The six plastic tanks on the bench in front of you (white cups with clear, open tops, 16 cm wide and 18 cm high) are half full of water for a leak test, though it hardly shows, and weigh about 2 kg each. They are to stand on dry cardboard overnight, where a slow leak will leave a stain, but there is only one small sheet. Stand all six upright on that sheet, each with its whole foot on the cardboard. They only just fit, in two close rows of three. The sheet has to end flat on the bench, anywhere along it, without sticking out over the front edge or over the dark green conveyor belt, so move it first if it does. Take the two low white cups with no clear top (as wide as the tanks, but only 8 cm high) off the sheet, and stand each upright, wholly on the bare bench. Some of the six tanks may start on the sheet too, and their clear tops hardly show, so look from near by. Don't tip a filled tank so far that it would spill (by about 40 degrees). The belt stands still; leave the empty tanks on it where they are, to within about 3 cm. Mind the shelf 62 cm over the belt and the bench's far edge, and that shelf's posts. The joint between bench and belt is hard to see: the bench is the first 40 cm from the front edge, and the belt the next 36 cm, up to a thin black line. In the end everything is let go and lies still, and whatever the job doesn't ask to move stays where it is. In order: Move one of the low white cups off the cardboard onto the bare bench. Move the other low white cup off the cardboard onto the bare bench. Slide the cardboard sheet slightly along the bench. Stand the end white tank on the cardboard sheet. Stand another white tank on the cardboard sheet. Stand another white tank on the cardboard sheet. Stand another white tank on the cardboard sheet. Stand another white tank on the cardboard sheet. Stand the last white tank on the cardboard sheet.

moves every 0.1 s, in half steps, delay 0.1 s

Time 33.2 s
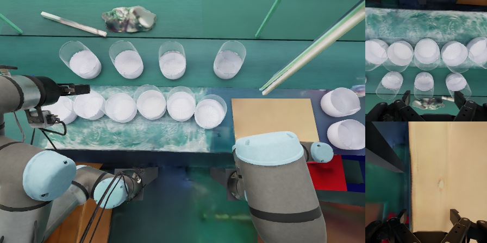C577 R623727264500599514501486599088 L404623308500588547400500500087

R500508500
R500506502
R500504502
hold
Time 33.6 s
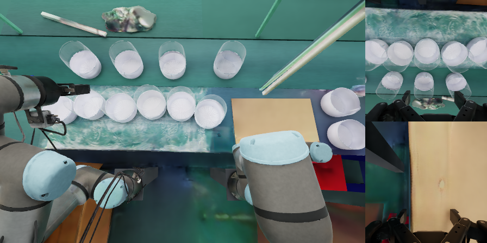C577 R623728264500599514501486599088 L404623308500588547400500500087

hold
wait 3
R501500504
R500500508
R500500512
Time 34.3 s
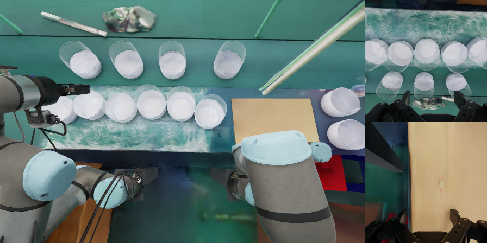C577 R623729264500599514501486599088 L404623308500588547400500500087

R501498516
R502498520
R502498520
R500498522
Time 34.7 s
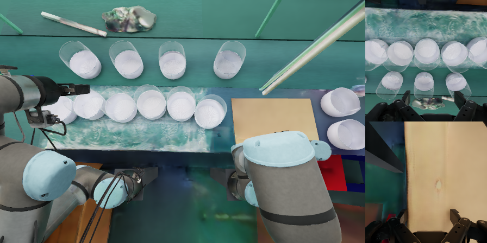C577 R622728266500599514501486599088 L404623308500588547400500500087

R500498522
R500496510
R502496500
R503496493
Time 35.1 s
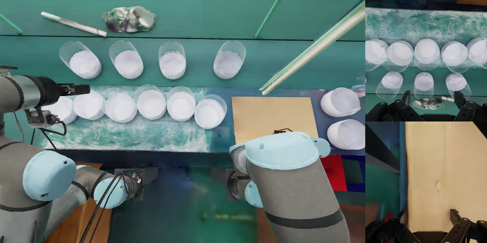C577 R622728269500599514501486599088 L404623308500588547400500500087

R503484493500500498460
R503474493500500498460
R501464496500500500460
R503456495
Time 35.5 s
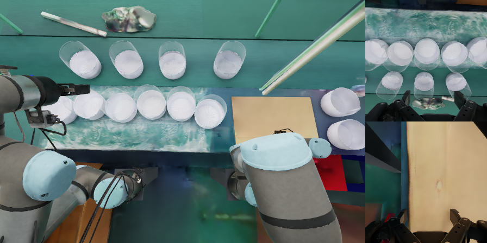C577 R622726268500599514500486599075 L404623308500588547400500500087

R502460498500500500469
R502470498500500500484
R502480498
R502488500
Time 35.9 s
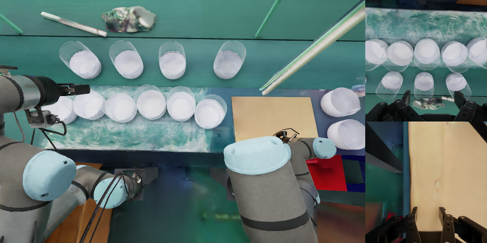C577 R622723268500599514500486599047 L404623308500588547400500500087

R502492500
R502496500
R502496500
hold
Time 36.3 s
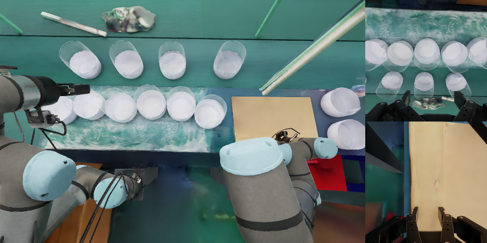C577 R622722268500599514500486599044 L404623308500588547400500500087

hold
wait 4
R499500504498498500500
R495492515498490498500
R486482533498476498500
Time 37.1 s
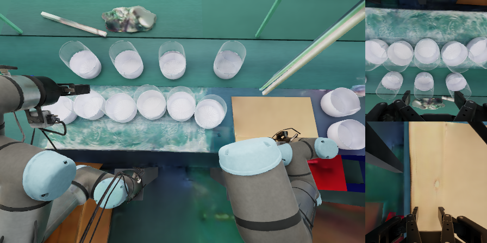C577 R622721268500599514500486599044 L404623308500588547400500500087

R474468556496460499500
R458454578496444499500
R440438600493428497500
R419424618493416497500
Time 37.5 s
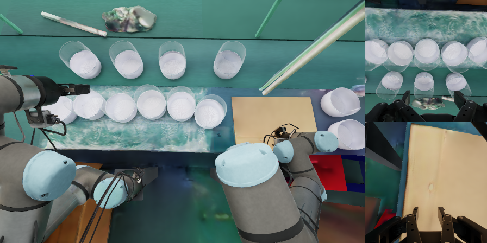C577 R619717275498599512482488598044 L404623308500588547400500500087

R393412629493404495500
R368402636491396496500
R341394635493390493500
R318388630493386493500
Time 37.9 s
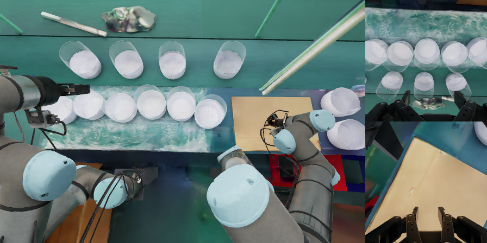C577 R606706291496600508445491583044 L404623308500588547400500500087

R299386615493386493500
R339412583495412495500
R332412568495414493500
R327414551495418493500
